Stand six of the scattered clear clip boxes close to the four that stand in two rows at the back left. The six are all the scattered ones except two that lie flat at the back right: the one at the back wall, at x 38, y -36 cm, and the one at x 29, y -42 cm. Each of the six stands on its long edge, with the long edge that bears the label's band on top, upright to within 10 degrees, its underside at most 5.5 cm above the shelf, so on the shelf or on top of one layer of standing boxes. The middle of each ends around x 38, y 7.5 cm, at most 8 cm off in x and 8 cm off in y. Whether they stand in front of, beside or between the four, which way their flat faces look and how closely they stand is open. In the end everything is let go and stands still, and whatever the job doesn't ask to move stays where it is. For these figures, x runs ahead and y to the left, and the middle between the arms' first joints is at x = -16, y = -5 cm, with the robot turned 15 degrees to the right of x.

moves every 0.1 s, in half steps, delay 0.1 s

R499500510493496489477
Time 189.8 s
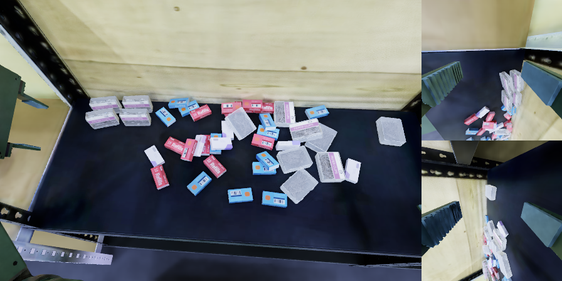C562 R600615281505540592500592460086e553594143 L401610316502595531508469595086e435591238

R496502517485494478478
R498502534471486457492 L498504498
R496504551457478443500e522542602
R496504557451472439500e547548625
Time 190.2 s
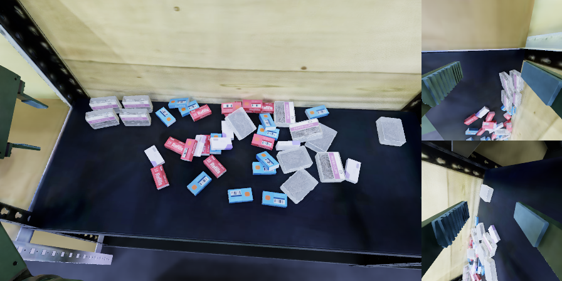C562 R600616286510554584525580446065e553598155 L401610316502595531507469595086e435591238

R493500561449464437500
R499498563447462440500
R497496565445458444500
R499498563442456448500
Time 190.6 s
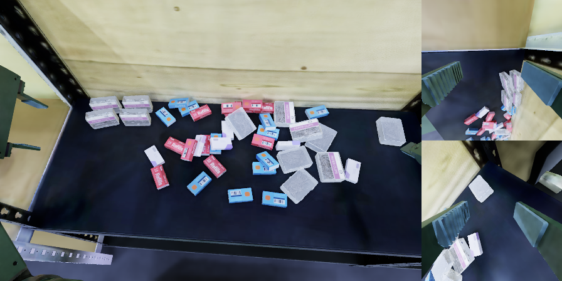C562 R599617301522579558573526437064e566604190 L401610316502595531507469595086e435591238

R499494564440452453500
R497496561443452460500
R497500559444454464500
R496512539461470478500
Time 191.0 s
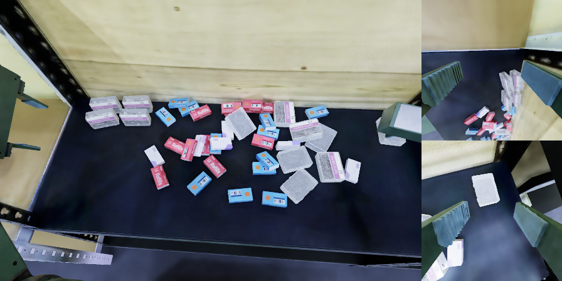C562 R599617313533590529592476467064e576600219 L401610316502595531507469595086e435591238

R499522522479484490500
R497520506490492497500
R496506498
R496502496
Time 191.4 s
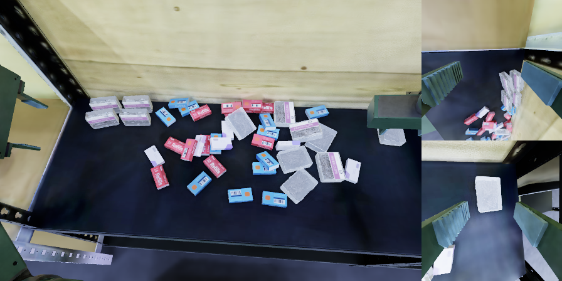C562 R599620316536590523592470475064e579597228 L401610316502595531507469595086e435591238

R496504496
R496504498
R496504498
R496502498
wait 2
R502506500501496510500
R506512499504494518500
R510522499506492532500
R514530500507488545500
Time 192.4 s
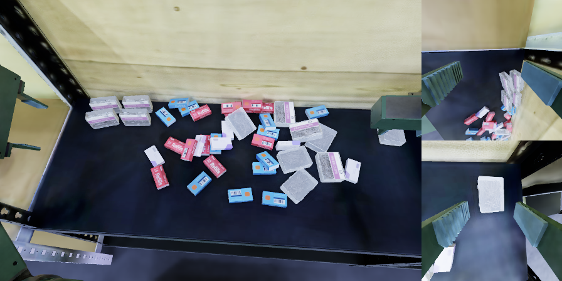C562 R599621317525593526596480479064e581598226 L401610316502595531507469595086e435591238

R513538505506494532500
R509542509502498514500
R501536510
R501530508
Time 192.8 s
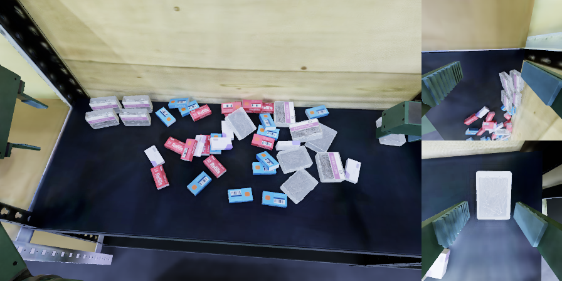C562 R602630319506595530599499484064e584599223 L401610316502595531507469595086e435591238

R500516504500500500460
R500504500500500500460
R498500500500500500460
R500500500500500500460
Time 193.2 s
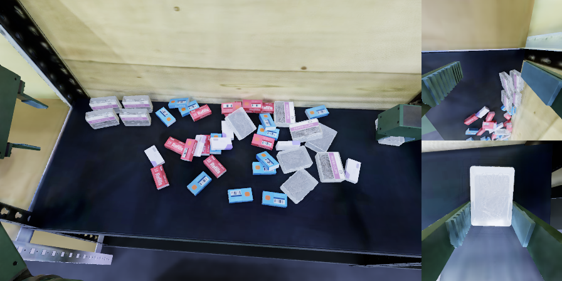C562 R602632319506595530599499484048e584599223 L401610316502595531507469595086e435591238

R500500500500500500460
hold
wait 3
R500482498504502500490 L518498498502506498460
R500462496508502499490 L534496496506510497460
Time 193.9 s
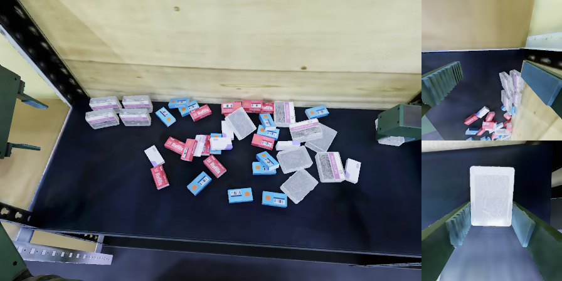C562 R602631319506595531599499484048e584599223 L402610316502595531508469595078e435591237

R471444489507496505490 L567494490511518495470e495524458
R442434483505490511490 L593492485515526492488e491532443
R403452481500484518490 L606494480519532492495
R379478480495480523490 L617492481521534492500
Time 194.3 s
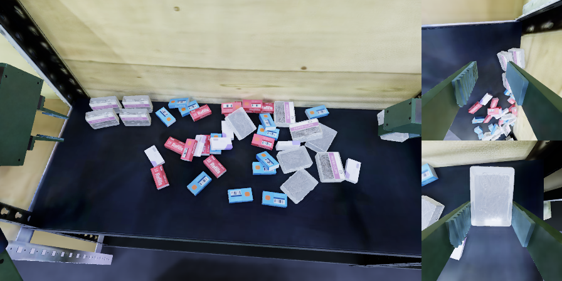C562 R594621316499594534599505488048e581599223 L418608314512591539521460589041e435595229

R369486481493480525490 L620492478523534493500e495528420
R371484481495480525490 L620490478526532495500e473534419
R371482481497478525490 L620492478526532495500
R369484479497478525490 L618492478528530495500
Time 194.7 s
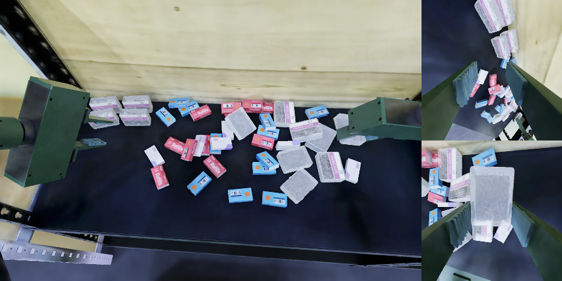C562 R566617312477593529597523502048e571598224 L443605310527582550540443572041e435600212

R369484479497478527490 L620490478530530497500e458524430
R371484479497480527490 L618492476528528499500e435528445
R369482479499480526490 L616494475530528501500
R371484479501480526490e470498485 L620490478532526500500
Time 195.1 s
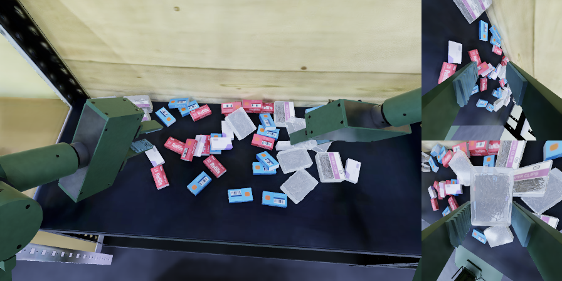C562 R535613307453586521588544518048e558595222 L473601306543566561552426543041e427604198

R375484478501480526490e480500484 L610492479530522501500e447514476
R387486481501482524490 L601490482530520501500e441516497
R420490487500490518490 L573496486522516501500
R442492489501492512490 L547498491514508500500
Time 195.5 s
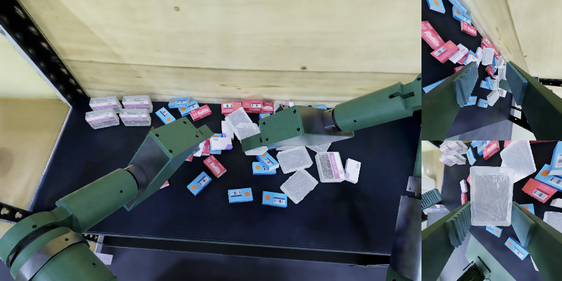C562 R511610303437576514576558529048e553595220 L494599302553553567557420518041e421606193

R473496495501496506490e512506497 L522500496506504501500
R494500499e520508502 L506500497e485504512
Le485504512
hold
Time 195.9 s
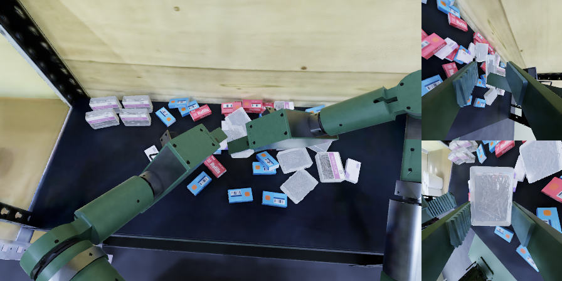C562 R508610302435575514575559530048e553595219 L496599301553551567558420516041e419607193

hold
hold
L507510511
L517518522
L528526533
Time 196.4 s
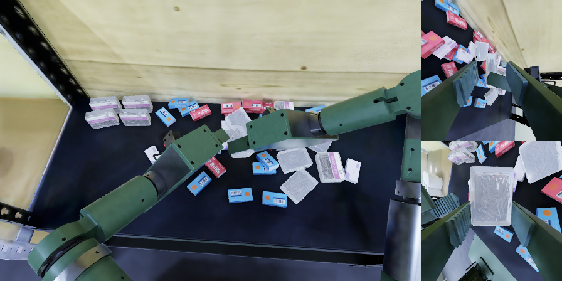C562 R508610302435575514575559530048e554596219 L498602303553552567558420515041e419607196

Re525508503 L533532541500500498500e491500545
Re531510505 L528526535e485502546
L522520530
L512510517500500500460
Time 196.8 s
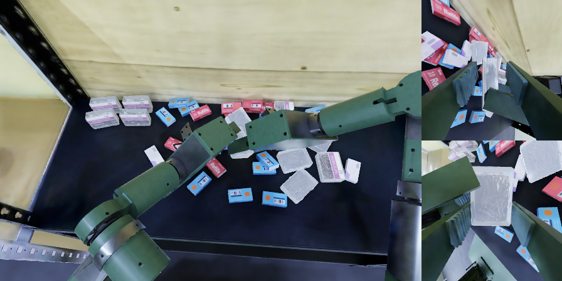C562 R508610302435575513575560530048e556596219 L504607310554551567558420516041e418607202

L502502504500500498460
L500500500500500498476
L500500500500498500480
L500498500500498500480
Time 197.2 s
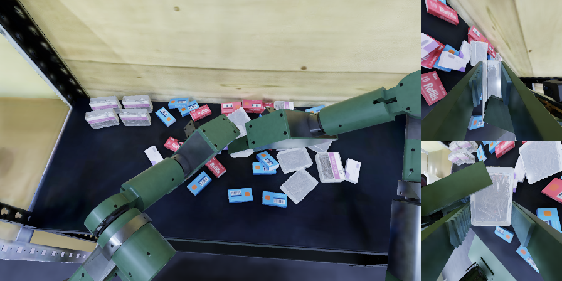C562 R508610302435575514575559530048e556596219 L504608311553551567558420515020e418607203

L500500500500500498480e493502507
R500498500500500500514 Le487502512
R500498500500500500514
R514486496500500500509
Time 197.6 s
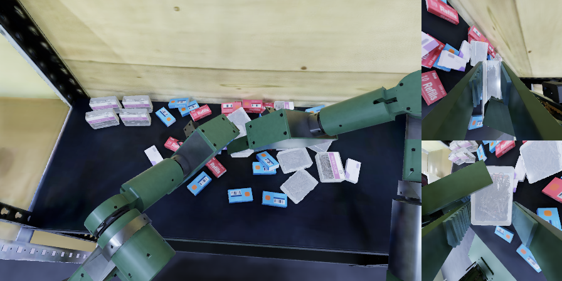C562 R508610302435575514574560530057e557596220 L504608311554551567556419516020e418607204

R526476495e530504513
R554480498483524494516e530502517 L485488496e476502515
R578490497466544488517 L471478489e467504514
R582502499462556484505 L433480494485488506490
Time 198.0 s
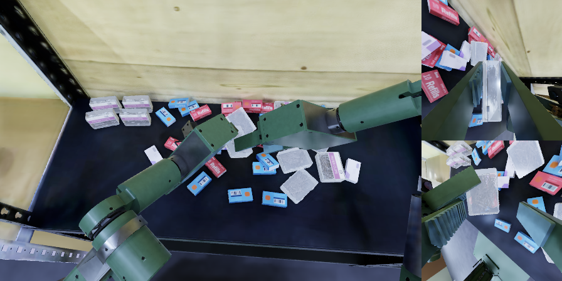C562 R516606301438578514579560515076e560597221 L503607310554551567557419516020e416607205

R583514501460566482500 L399484499469478508490
R583520501462570484500e511500509 L380494510459466509490
R583518501464570484500e515500510 L373504519455458513490e532482567
R583520501470572483500 L373508519458456517490e524478582
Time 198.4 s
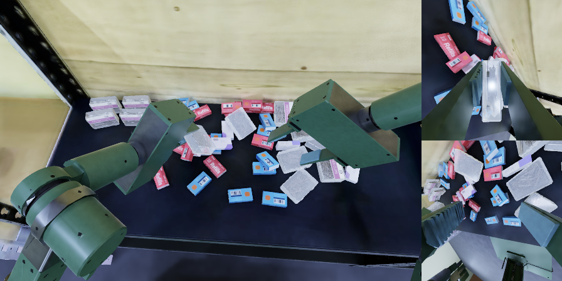C562 R534609301456588515578546457078e561596224 L481606311537570561556431546020e419605211

R583518501474576483500 L372502525462452516490
R582518499476576485500 L374504525466448518490
R582518499480578484500 L372504523468446522490e502470584
R574520499486574485500 L372504521475446525490e485472580
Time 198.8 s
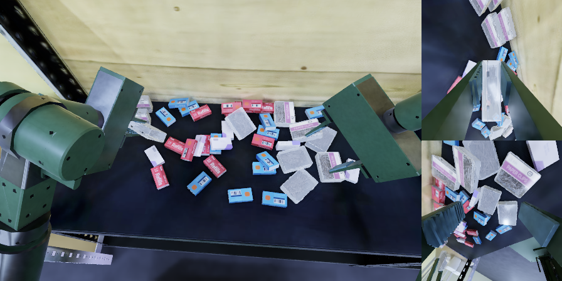C562 R553613301477596517543526413078e561595224 L453608315506589545539456581020e424600227

R568520500490568487500e499504492 L372502525479446529490
R548524498495546491500e503506490 L376506522483448530490
R528526499497524494500 L383504519489450529490
R514518498500512496500 L421514513494466521490
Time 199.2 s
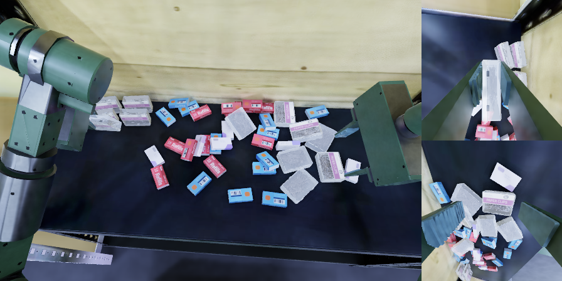C562 R565618301492598517504518402078e560596223 L426610319472592526509475596020e422595240

R502504500 L459520509497484510490
L480514504498494504490
L492504503
hold
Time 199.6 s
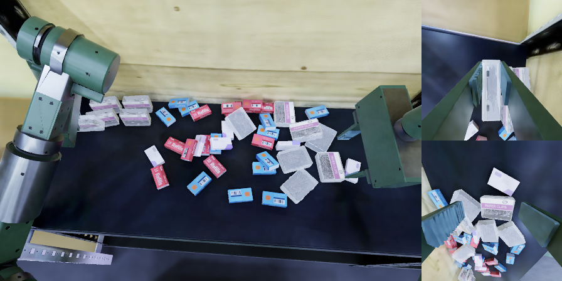C562 R566619301494598518501518402078e560596222 L418613321462590520500479598020e420594243

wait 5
R508510497490500499500 L502502502498498502490
R513522494482500498500 L502506502494498503490
R518534496477500497500 L502512504488498501490
R517546494475500497500 L501518508482496502490
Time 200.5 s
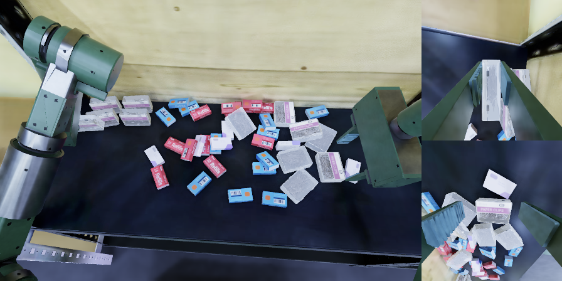C562 R568624299495600506502506400078e561595224 L417615321460590516498482598020e421592245

R510536497486500500500 L503524510480494504490
R502524500 L503528510480496504490
R500520500 L502526504486498504490
R500520498 L502522502492498501490
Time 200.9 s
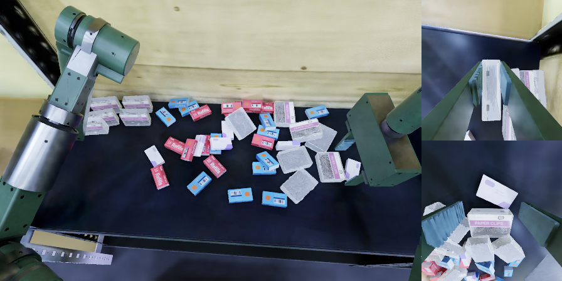C562 R569630299495600500502500400078e562595226 L418620323457590502496496600020e423589250

R494514499 L500520502
R486510500 L500518500
R484506500 L500516500498500500490
R482502500 L500514500
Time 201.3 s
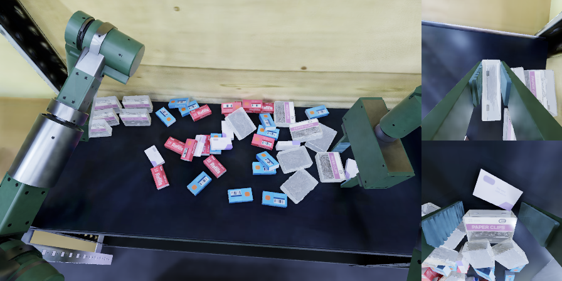C562 R567632299495600500501500400078e562595225 L418624323457590500495498600020e423588251

R490500499500500500460 L500506500498500500514
R498500500500500500460 L500502500500500500513
R500500500500500500460 L500500500500500500508
R500500500500500500460
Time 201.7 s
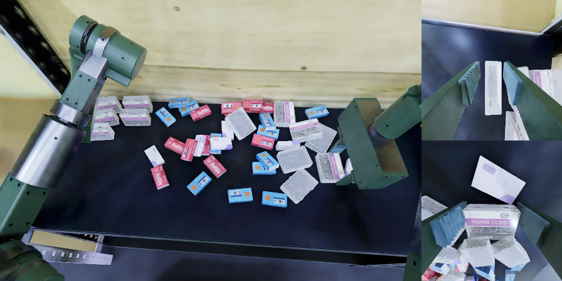C562 R566632299495600500501500400067e561595225 L418625323457590499495498600033e423588251

R500500500500500500460
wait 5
R500480500504500500490 L500492500502500500500
R498460500508500499490 L500482500506502499500
R476444499508478503490 L509462495509508495506
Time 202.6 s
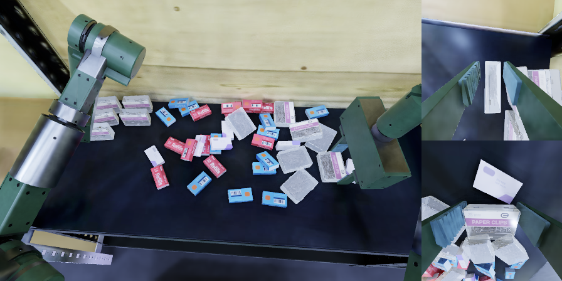C562 R566629299496600503501503400067e561595225 L418623323458591501495496600033e423589250

R454432499507454509490 L517448492509512489506
R432450502504430516490 L538460482503524477500
R420478501502416516490 L557476471495536470500
R413486500504414518490 L563482469494540468500
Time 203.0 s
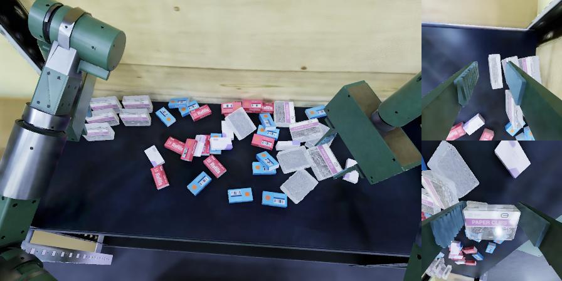C562 R554619299486599502541508409067e561593228 L424615320470595509509493599039e423590248

R411486500504412522490 L565480468498540466500
R415484500509414523490 L565482466500540466500
R413484500513414525490 L567480466502542466500
R413486500515418526490 L565480468505540469500
